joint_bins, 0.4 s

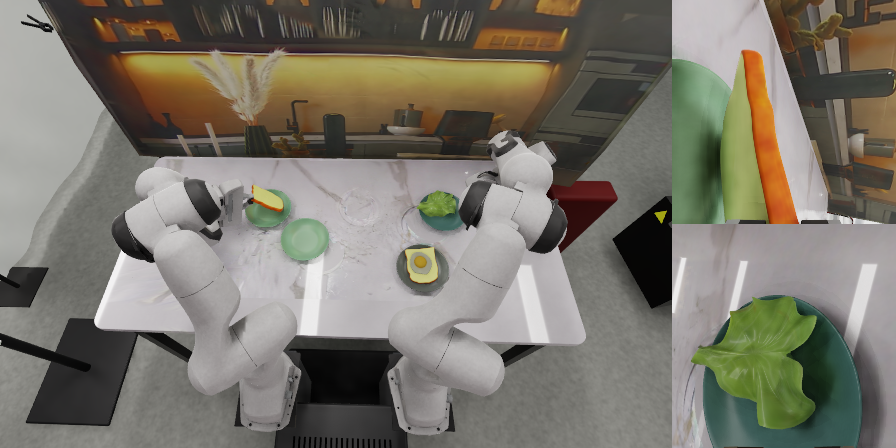R joints -29 46 -1 -86 33 107 -14, 598 -459 107, -2 60 -80, 21 -78 -59, 18. L joints 38 38 -9 -115 -82 112 105, 576 347 108, 53 -79 -31, 18 -25 95, 14. Camera -199 -8 1183, 53 3 -85, 2 -100 -2

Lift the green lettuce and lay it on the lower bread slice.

129 128 127 128 129 128 127 59 128 127 127 128 127 126 128 46
